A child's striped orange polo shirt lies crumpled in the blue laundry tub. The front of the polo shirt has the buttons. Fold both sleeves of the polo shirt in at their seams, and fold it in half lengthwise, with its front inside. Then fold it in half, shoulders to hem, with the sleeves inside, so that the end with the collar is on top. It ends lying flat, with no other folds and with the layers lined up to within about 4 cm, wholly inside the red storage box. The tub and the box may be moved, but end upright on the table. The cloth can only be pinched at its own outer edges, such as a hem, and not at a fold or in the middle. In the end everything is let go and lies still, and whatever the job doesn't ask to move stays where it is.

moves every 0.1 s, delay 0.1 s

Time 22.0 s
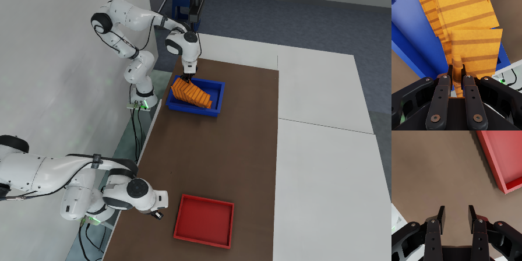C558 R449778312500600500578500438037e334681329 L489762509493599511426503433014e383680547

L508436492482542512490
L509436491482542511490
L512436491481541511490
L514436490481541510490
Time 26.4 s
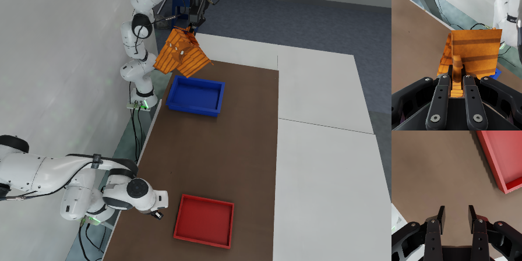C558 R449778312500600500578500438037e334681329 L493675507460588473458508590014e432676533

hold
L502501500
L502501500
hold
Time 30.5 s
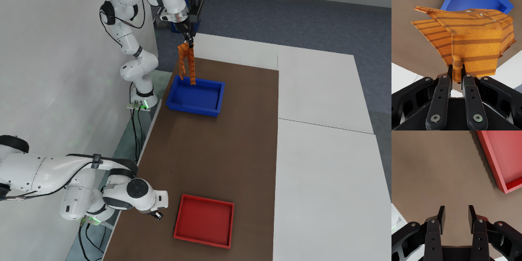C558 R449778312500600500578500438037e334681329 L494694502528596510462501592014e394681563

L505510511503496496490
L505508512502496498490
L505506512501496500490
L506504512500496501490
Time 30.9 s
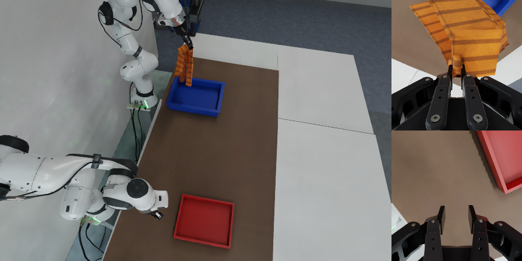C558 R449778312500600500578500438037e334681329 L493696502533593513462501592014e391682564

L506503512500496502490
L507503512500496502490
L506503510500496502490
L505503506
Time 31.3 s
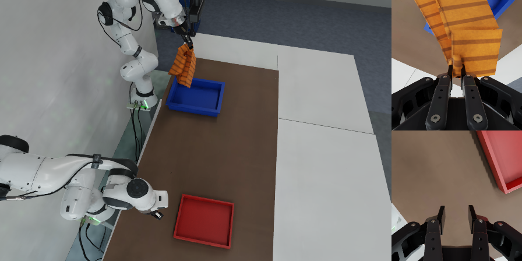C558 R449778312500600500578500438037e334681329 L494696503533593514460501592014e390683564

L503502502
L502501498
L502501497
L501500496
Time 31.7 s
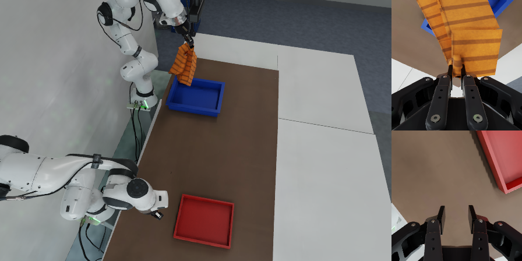C558 R449778312500600500578500438037e334681329 L494697506532594515458500591014e390683564

L501500496
L501500496
L501499496
L500498497
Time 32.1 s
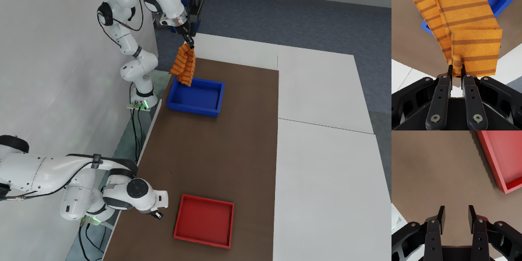C558 R449778312500600500578500438037e334681329 L495697505532594515458500591014e390682563

L500498497
L499497498
L499498498
L499498499
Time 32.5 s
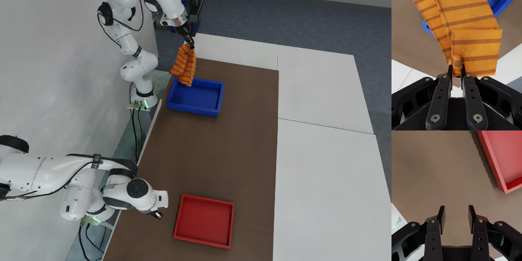C558 R449778312500600500578500438037e334681329 L495697505532594515458500591014e390682563

hold
hold
hold
hold
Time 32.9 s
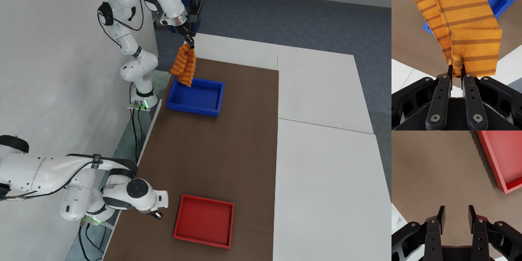C558 R449778312500600500578500438037e334681329 L495696504531594514458500591014e391682563

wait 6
L496502494500503500490
L493503486500505500490
L485506468500511500490
L478509453500516500490
L473512440501520499490
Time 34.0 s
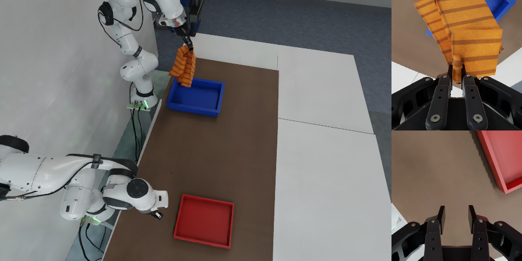C558 R449778312500600500578500438037e334681329 L492697499531595511465500594014e392682564

L471514434501523498490
L473519432500523498490
L475522433500523497490
L479531435500522498490
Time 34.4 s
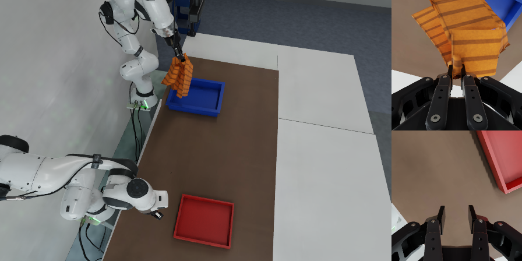C558 R449778312500600500578500438037e334681329 L483700480532595504487500599014e395681564

L481537437500521498490
L485544439500519498490
L487548440499518498490
L496551443499515498490
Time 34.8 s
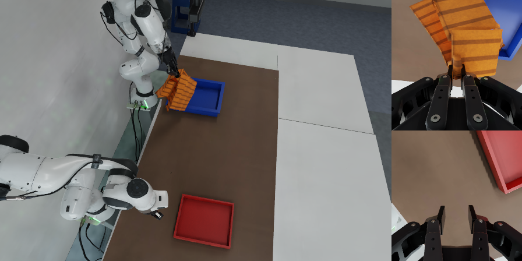C558 R449778312500600500578500438037e334681329 L477709460533594498509500600014e399680561

L503552446499513498490
L515552449499509499490
L525553451500506499490
L534552453500503500490
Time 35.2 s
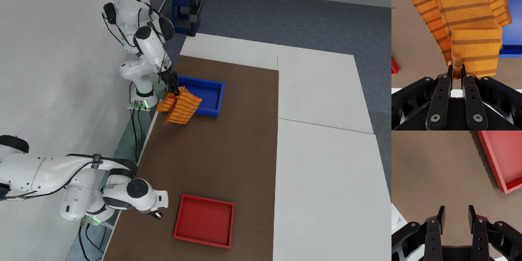C558 R449778312500600500578500438037e334681329 L478723443533594493521500598014e403677555

L540551453500501501490
L545549454500499501490
L547546454500498502490
L549543453500498502490
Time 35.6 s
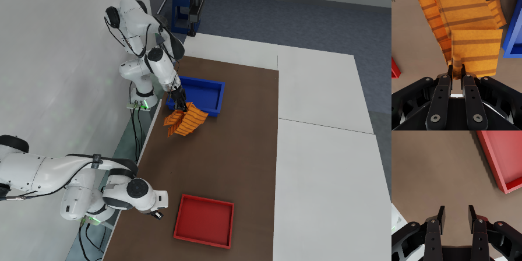C558 R449778312500600500578500438037e334681329 L486737431531595493522500598014e409674543

L550542452500497503490
L550543452500497503490
L550545452500497503490
L549548454500495504490
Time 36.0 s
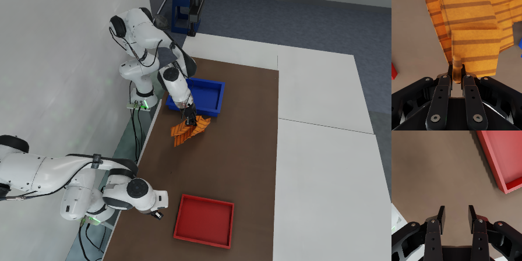C558 R449778312500600500578500438037e334681329 L500752417528596495519499598014e420675522

L548550455499494504490
L548551456499493505490
L548552456499493505490
L548552457499493505490
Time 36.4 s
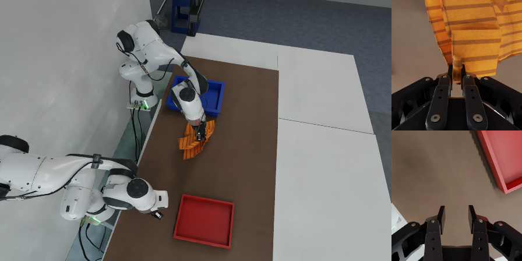C558 R449778312500600500578500438037e334681329 L512768404523597498512499599014e430681503

L548552456499493504490
L548552456499492503490
L547552456499492503490
L545552456498491502490
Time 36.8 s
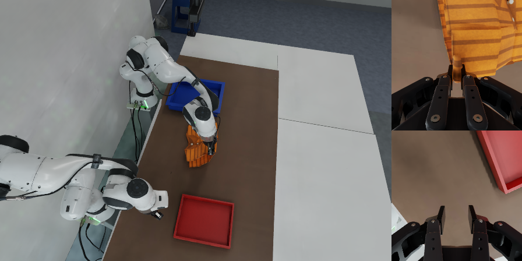C558 R449778312500600500578500438037e334681329 L523782394519598499506500600014e439692488

L545551455497490502490
L543546455493490499490
L542541456491490497490
L538533458488491494490
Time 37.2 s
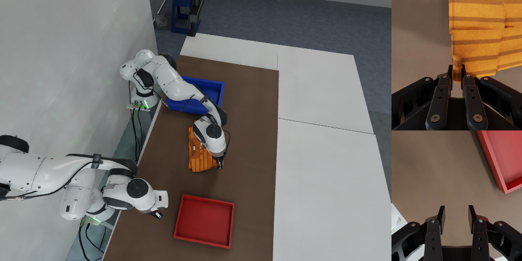C558 R449778312500600500578500438037e334681329 L535800380518598499499502600014e450712474

L536525459485492492490
L529516468486494493490
L523510477488495494490
L517505487491496497490
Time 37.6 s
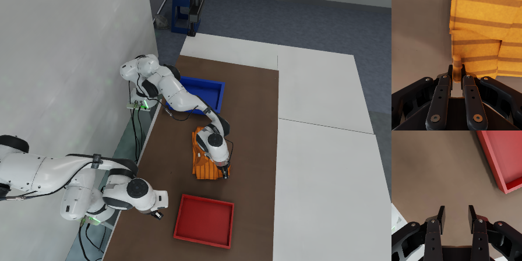C558 R449778312500600500578500438037e334681329 L543808369526596490494512599014e454724469

L512504495494496499490
L509505498496497500524
L508506499496497500524
L508506499496497500524
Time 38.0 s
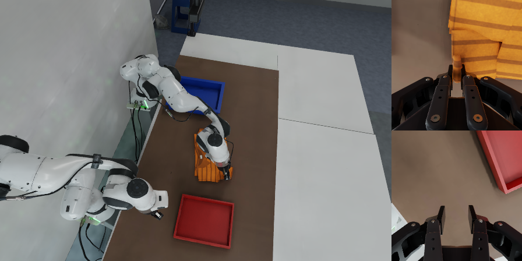C558 R449778312500600500578500438037e334681329 L545808367528595487494515599019e454726469

L508505499496497500514
L506502500497498500500
L504500500
L501497500
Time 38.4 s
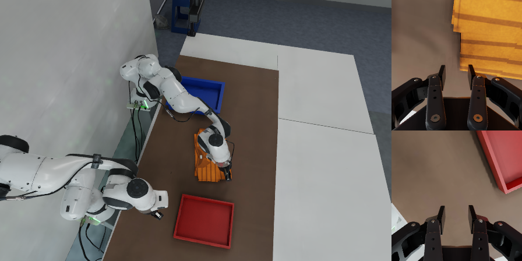C558 R449778312500600500578500438037e334681329 L547810367528595485492518598038e455727469

L499497500
L498497500
L498498500
L499498501
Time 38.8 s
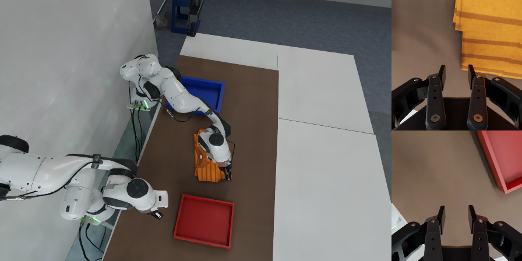C558 R449778312500600500578500438037e334681329 L547810366528595484491519598038e456727470

L499498501
L497491503
L494483504
L488468513500495502500
L482455522500491504500
L475455542499478510500
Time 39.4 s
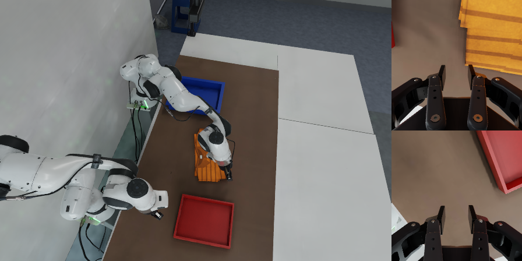C558 R449778312500600500578500438037e334681329 L547805366529594482489521597038e455724471

L470458558499467515500
L468467573499456518500
L468474582499450519500
L468480585500446519500
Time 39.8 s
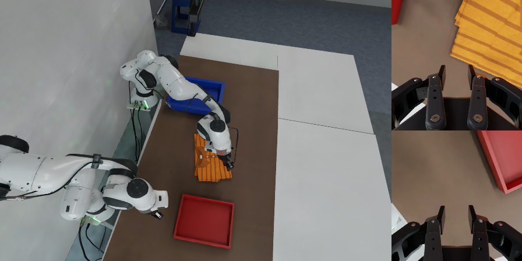C558 R449778312500600500578500438037e334681329 L542792377521597487454522586038e451710477

L467482585501445519500
L467483581503446517500
L468482577504448515500
L472486561504459512500
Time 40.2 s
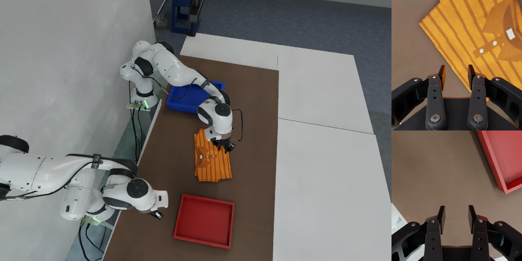C558 R449778312500600500578500438037e334681329 L537786396510599494416512553038e447699485

L476489547503469509500
L481495530502482506500
L485499519502490503500
L488502512502496502500
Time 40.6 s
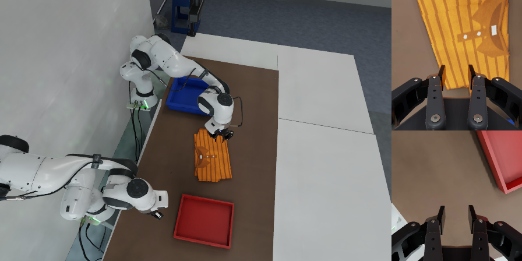C558 R449778312500600500578500438037e334681329 L533782411502600499402502518038e444692491

L490502509502498502500
L492501509
L493500509
L494499508
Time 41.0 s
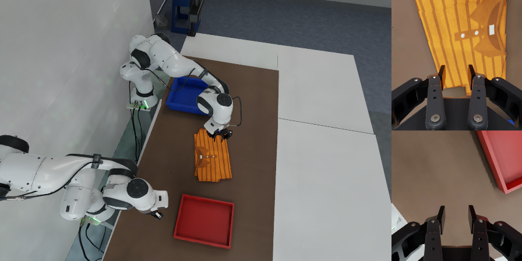C558 R449778312500600500578500438037e334681329 L531783412501600500401501515038e443691492

L495498506
L496497503
L498498501
hold
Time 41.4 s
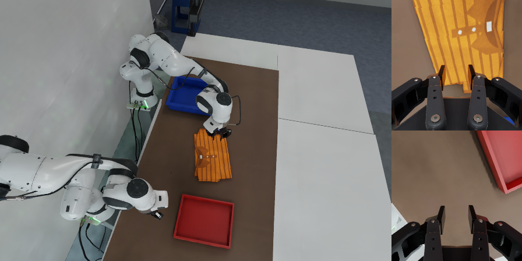C558 R449778312500600500578500438037e334681329 L530782413500600501401500515038e442691492

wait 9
L497503493500499500500
L493505488500498500500
L485509477500496500500
L479514468500494499500
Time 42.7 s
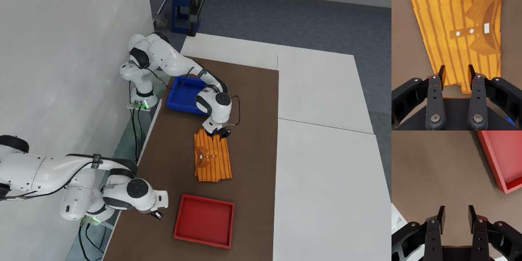C558 R449778312500600500578500438037e334681329 L529782413500600500401499514038e442690492

L479516465500494499500
L479518462500493499500
L481518460499493499500
L483517458499493498500
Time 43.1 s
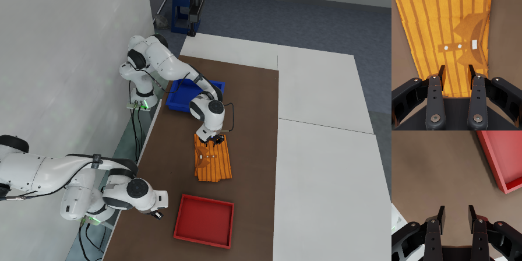C558 R449778312500600500578500438037e334681329 L519786404499600501400498507038e440692489

L491513466499495498500
L490513465499494498500
L489513462499493498500
L485515458499493498500
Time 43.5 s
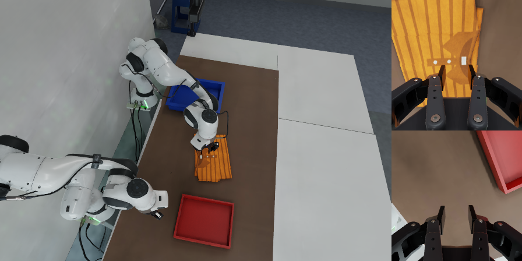C558 R449778312500600500578500438037e334681329 L512789395499600501400499500038e438694485

L490513464499495499500
L490516463499495499500
L489519462499494499500
L490518465499494499500
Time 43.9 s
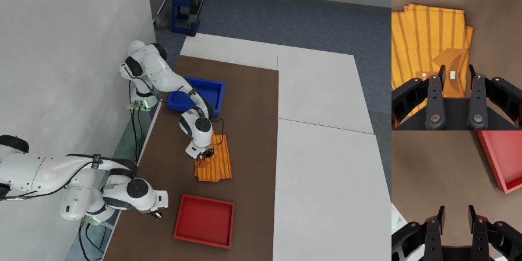C558 R449778312500600500578500438037e334681329 L505793386499600501400499494038e438697480

L493524469499495499500
L496529474499497499500
L502532481498498499500
L505532486
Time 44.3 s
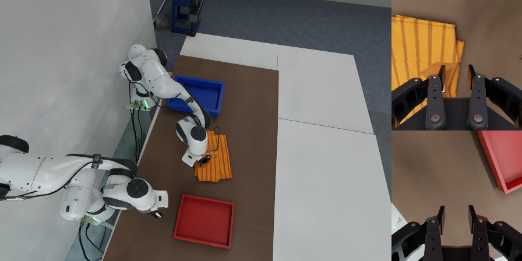C558 R449778312500600500578500438037e334681329 L501799380499600502401499490038e437701476

L507525489
L506521491
L506517492
L505516493
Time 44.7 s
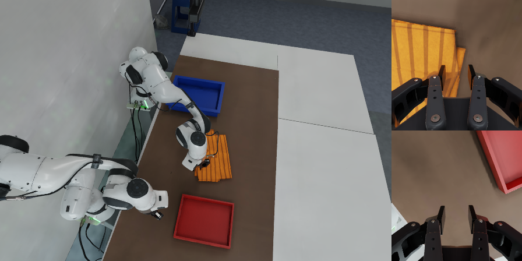C558 R449778312500600500578500438037e334681329 L501806378499600502401499489038e438705473

L505515493
L504515493
L504515494
L504514494
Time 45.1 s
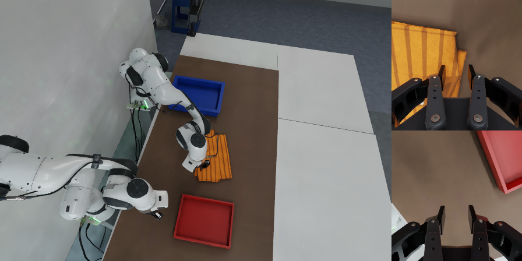C558 R449778312500600500578500438037e334681329 L501810378499600502401500489038e438706473

L504513495
L504512495
L504509495
L504507495
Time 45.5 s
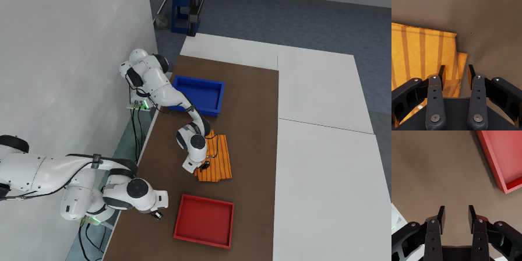C558 R449778312500600500578500438037e334681329 L501812378500600502401500489038e439707472

L504506495
L504505495
L504505495
L503505496
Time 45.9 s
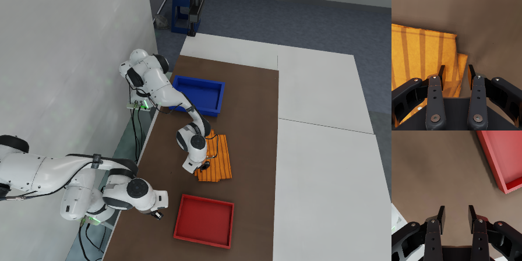C558 R449778312500600500578500438037e334681329 L501812377500600502401500489038e439707472

L502504498499500500463
L501502498500500499463
L501500499500500499465
L500499499500500499480
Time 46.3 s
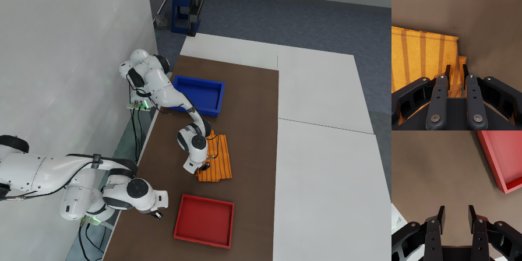C558 R449778312500600500578500438037e334681329 L502814376499600500401499489017e440708472

L501499500501500499489
L500499500501500499488
L500499500501500499489
hold
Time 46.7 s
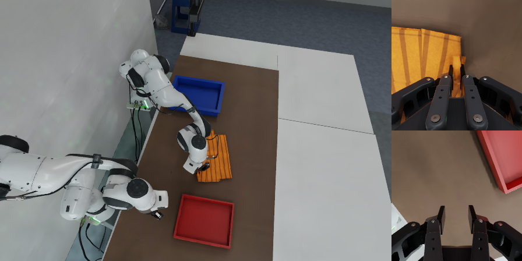C558 R449778312500600500578500438037e334681329 L502814376499600500401499488012e440708472

hold
hold
L502499501
L502499502
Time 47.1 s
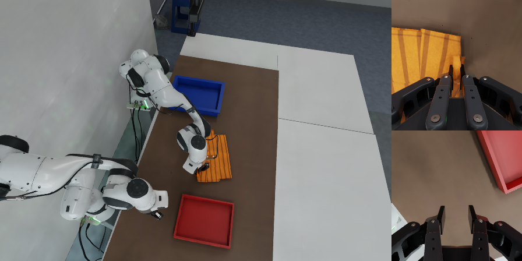C558 R449778312500600500578500438037e334681329 L501814376499600500401499488012e440708472

L502499502
L502499502
L502500502
L501500502
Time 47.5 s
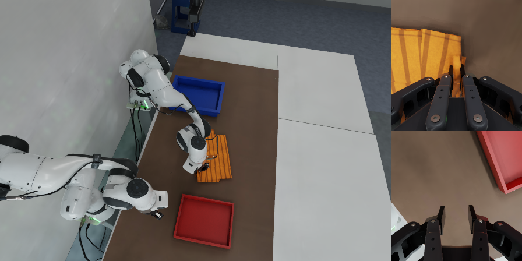C558 R449778312500600500578500438037e334681329 L502814376500600500401500489012e440708472

hold
hold
hold
hold
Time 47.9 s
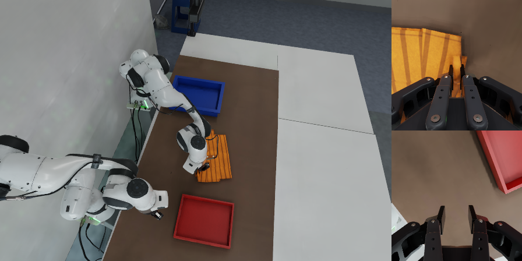C558 R449778312500600500578500438037e334681329 L502814376500600500401500489012e440708472

L500494500
L500488500
L500472500
L499459500
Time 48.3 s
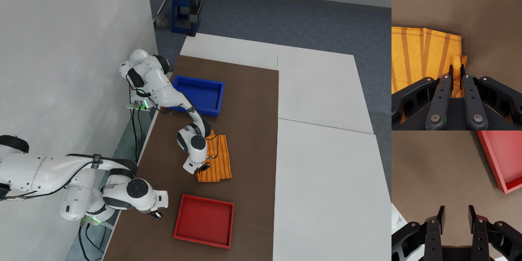C558 R449778312500600500578500438037e334681329 L502812376501600501401501489012e439707472

L497445506500497500490
L494436512500494500490
L489430525500488498490
L485428536500483496490
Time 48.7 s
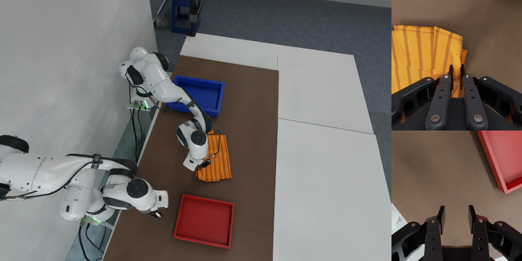C558 R449778312500600500578500438037e334681329 L503799376502600502401502484012e438704474

L480429546501479495490
L475431553501476495490
L473432557500475495490
L472434558499475495490
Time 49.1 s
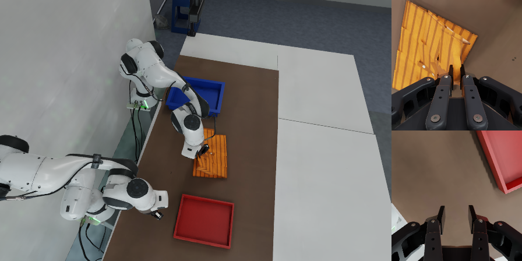C558 R449778312500600500578500438037e334681329 L502777386509600504408510462012e432693484

L472435558498475495490
L472437558498475495490
L473438556497476495490
L473438555497476494490
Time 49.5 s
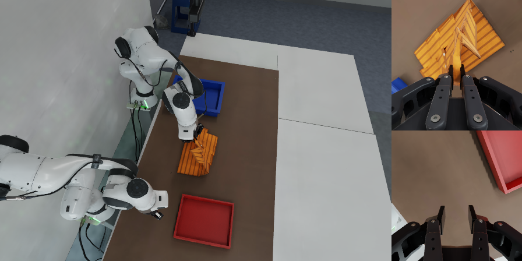C558 R449778312500600500578500438037e334681329 L497756400515599508423516438012e426682499

L474439554497477494490
L473439553496477494490
L473439552496477493490
L473440551496477492490
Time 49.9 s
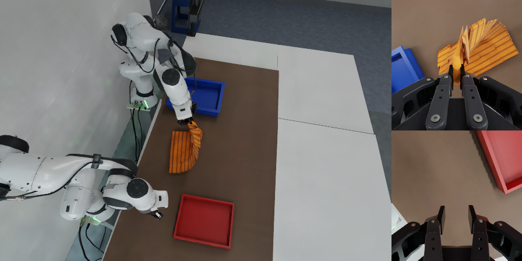C558 R449778312500600500578500438037e334681329 L493735415520597511445520419012e422676513

L472442553495478492490
L472444554495479492490
L472445556495480492490
L473446558495480491490
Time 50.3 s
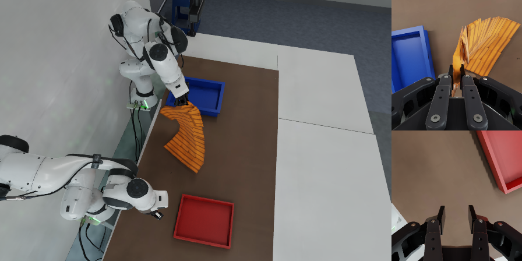C558 R449778312500600500578500438037e334681329 L488716430526596513470521407012e418674525

L474446559494480491490
L474446559494481490490
L474445558494481490490
L474445557494481490490
